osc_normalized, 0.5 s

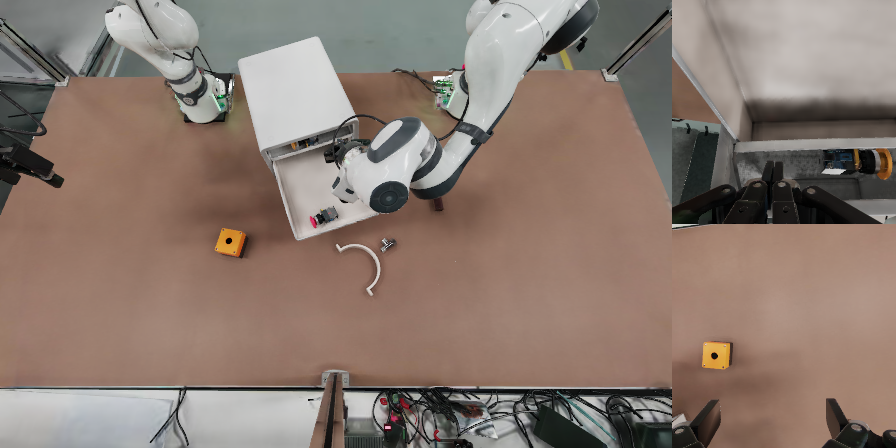R 568 -557 462, 7 1 -100, -9 -100 -2, 85. L 352 27 273, -75 -24 -62, 32 -95 -1, 0. Camera 826 28 938, -33 -2 -94, 0 100 -2

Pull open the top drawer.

[0.000, 0.000, 0.000, 0.000, 0.000, 0.000, -1.00, -0.002, 0.000, -0.001, 0.006, -0.006, 0.002, 0.99]
